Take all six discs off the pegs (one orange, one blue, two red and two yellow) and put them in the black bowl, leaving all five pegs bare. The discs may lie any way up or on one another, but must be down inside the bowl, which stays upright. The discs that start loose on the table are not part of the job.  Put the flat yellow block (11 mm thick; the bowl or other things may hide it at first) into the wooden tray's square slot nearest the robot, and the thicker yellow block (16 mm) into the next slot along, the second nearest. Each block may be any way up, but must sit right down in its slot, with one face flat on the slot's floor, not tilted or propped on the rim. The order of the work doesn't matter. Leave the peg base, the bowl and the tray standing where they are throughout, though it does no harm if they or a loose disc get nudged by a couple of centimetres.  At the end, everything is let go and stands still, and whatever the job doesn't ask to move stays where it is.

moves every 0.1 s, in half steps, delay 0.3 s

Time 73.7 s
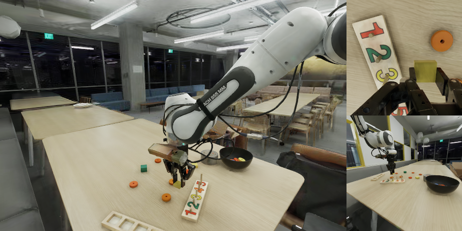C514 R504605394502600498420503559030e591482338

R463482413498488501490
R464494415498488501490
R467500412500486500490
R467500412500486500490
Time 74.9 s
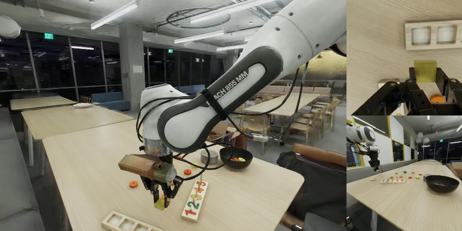C514 R489597357502600499410502543030e592479328

R476554485
R478544491
R481536494
R482530498
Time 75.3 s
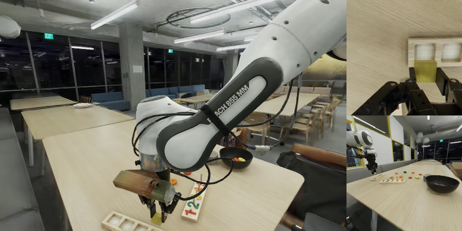C514 R488604351502600500409502541030e589481327

R484528497
R484528497
R485530499
R485528499
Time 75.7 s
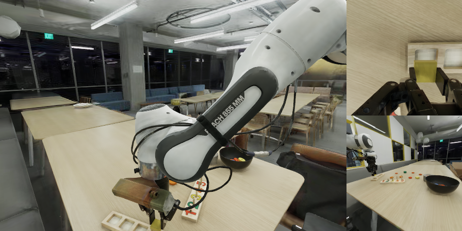C514 R487609351502600500409501540030e586482328

R485522499
R485518499
R485512499
R485510499
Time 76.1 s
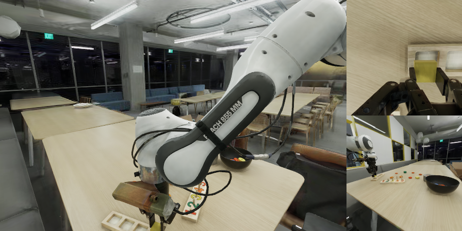C514 R487611351502600500409501540030e585483328

R485510499
R485510499
R485510499
R489510498
R491508499
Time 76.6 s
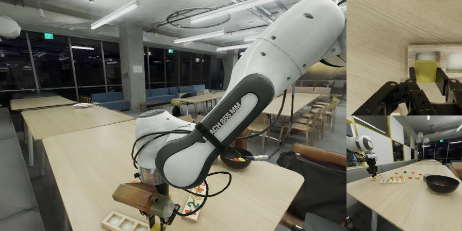C514 R487612351501600500409501540030e585483328

R494504500
R494500502
R494498502
R494498502
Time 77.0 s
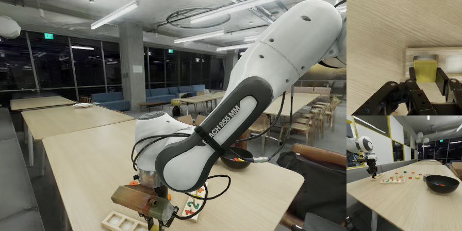C514 R486613350500600500408500540030e584484328

R496498501
R497498503
R497498503
R497498503
R497498503
R496498501
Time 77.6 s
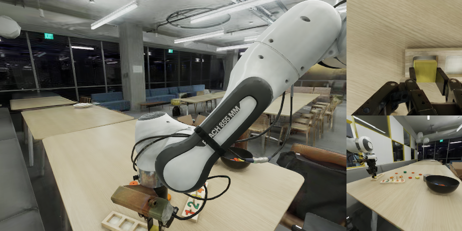C514 R486613350500600500409500540030e584484328

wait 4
R498508501
R498514501
R496518501
R496520501
R494518502
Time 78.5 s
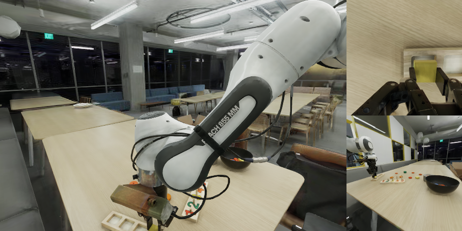C514 R485613350500600500409500541030e583484328

R496518501
R496512501
R496506501
hold
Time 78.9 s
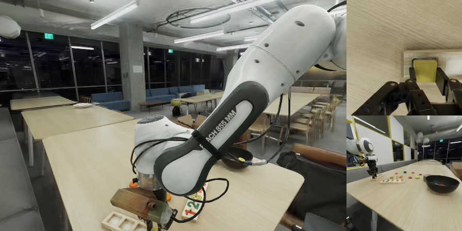C514 R485616350500600500409500541030e582485329

hold
hold
hold
hold
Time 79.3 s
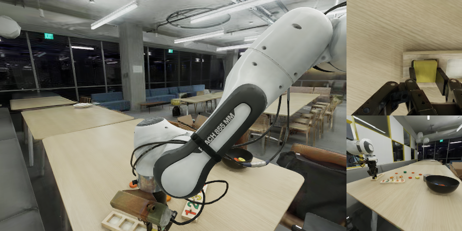C514 R485617350500600500409500541030e581486329

R500502500500500500514
R500502500500500500514
R500502500500500500514
R500500500500500500508
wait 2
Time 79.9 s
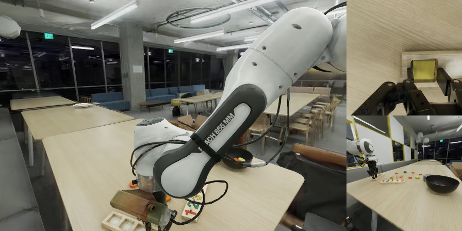C514 R485617350500600500409500541040e581486329

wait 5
R500472500
R501446502
R508412510500496500500
R520386521499492498500
R535388539499476496500
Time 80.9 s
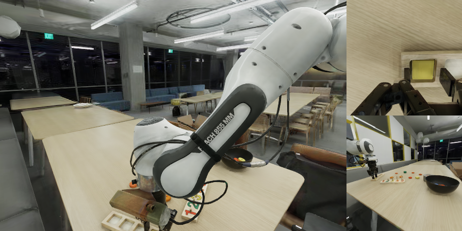C514 R484616351499600500409500541044e582486329

R544402554499462496500
R553434566499452496500
R557460573498446494500
R560480574498444494506
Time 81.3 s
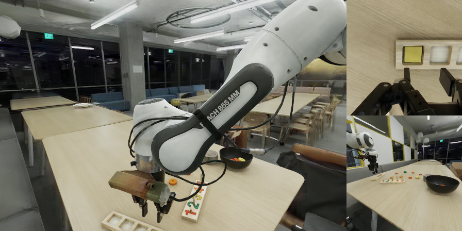C514 R483603355498600500407498536044e587482329

R562490574498444494506
R563494571496444495506
R563494571497442497500
R563492571497442497500
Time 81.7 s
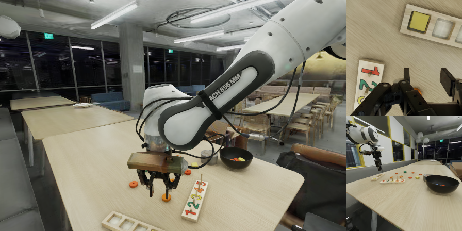C514 R488597368498600501401498511047e592480331

R560492570497444497500
R560490568497444497500
R557490567495444498500
R555490568496444499506
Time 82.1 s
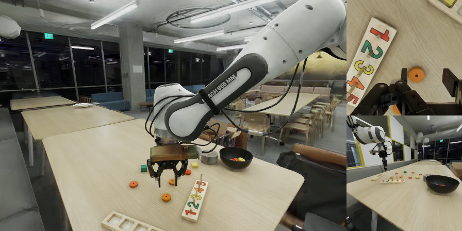C514 R494597382499600501401500484051e593480335

R553490568496444499506
R550490570496444499506
R546490571496444499500
R540490573494444500500
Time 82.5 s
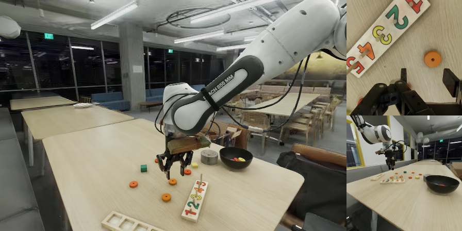C514 R501597395500600502409501457055e595480339

R538492573494444500500
R536496574493444498500
R535500575493444498500
R532500574493444498505
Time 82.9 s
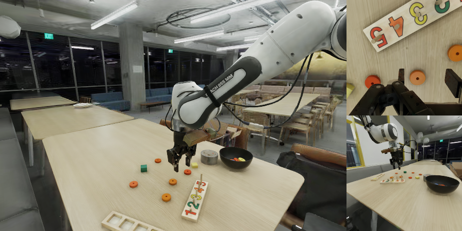C514 R509596407500600503425502434057e597480342

R532500574491444499505
R530500574491444499500
R531500576492444501500
R529500577492444501500
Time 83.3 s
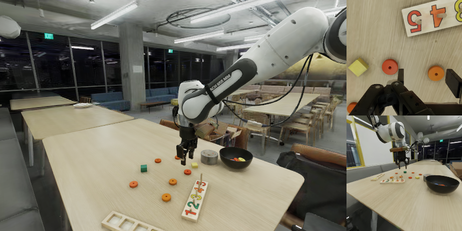C514 R515596421501600503445503416061e598481347

R526500576492444501500
R524508574492444501500
R521514573492444501500
R518534564492444501500
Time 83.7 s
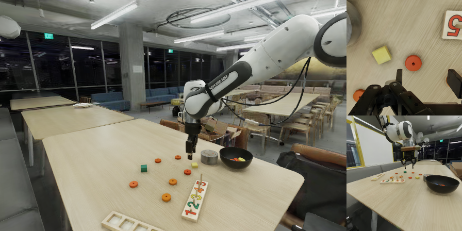C514 R521596434502600503470503405063e598484352

R513552557492444501500
R504568537492460503500
R496572520492476503500
R489564510495488504500
